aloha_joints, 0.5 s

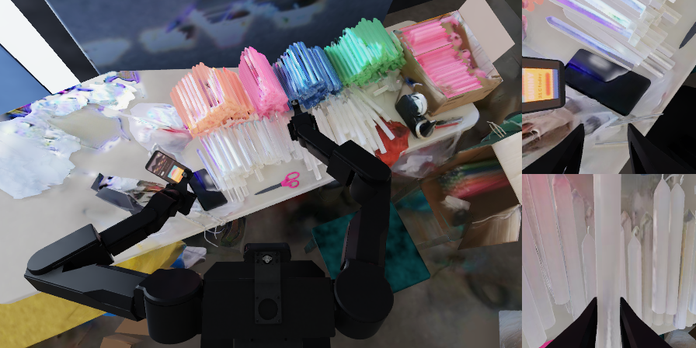R joints -66 17 86 -57 -65 -30 68, 602 -163 107, 25 -17 -95, 21 -95 23, 19. L joints 36 -68 -66 125 64 25 -48, 348 249 169, 44 -25 -86, -51 -86 -1, 39. Camera 11 7 1277, 34 0 -94, -2 -100 -1
[0.628, -1.180, -1.151, 2.178, 1.116, 0.440, -0.831, 0.39, -1.149, 0.296, 1.493, -0.995, -1.133, -0.525, 1.194, 0.19]

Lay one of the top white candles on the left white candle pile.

[0.628, -1.180, -1.151, 2.178, 1.116, 0.440, -0.831, 0.40, -1.163, 0.138, 1.477, -1.155, -1.081, -0.699, 1.303, 0.00]
